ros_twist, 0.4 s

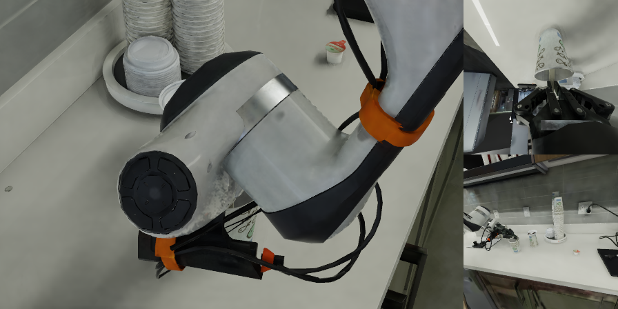R 506 85 134, 49 -62 -62, 78 63 0, 11. Camera -25 505 751, 59 -47 -66, -63 -78 -1

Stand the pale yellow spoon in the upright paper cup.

twist: {linear: {x: -0.001, y: -0.002, z: -0.005}, angular: {x: 0.01, y: -0.01, z: -0.01}}
gripper: {position: 0.000}
